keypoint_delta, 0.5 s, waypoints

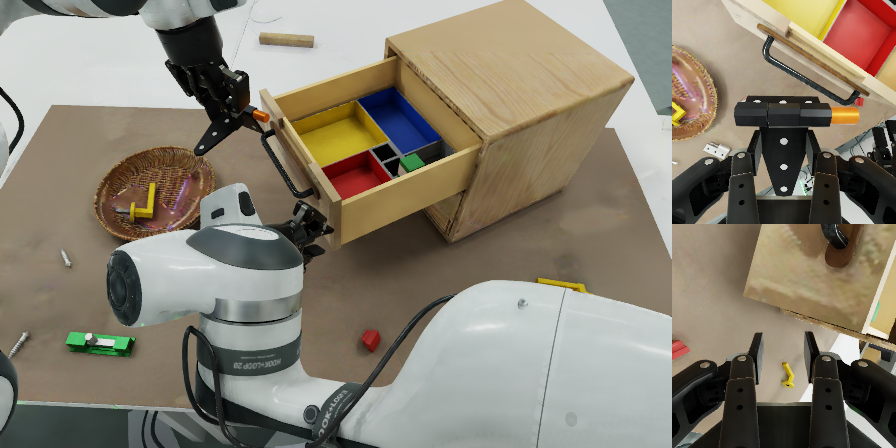R -24 586 380, 49 65 58, 38 -76 53, 34. L -170 471 528, 13 99 -2, 83 -12 -54, 43. Camera 862, 0 82 57, 100 0 0

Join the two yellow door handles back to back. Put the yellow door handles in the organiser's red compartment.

R612514491484521462481544474 L611470551482505516513495523
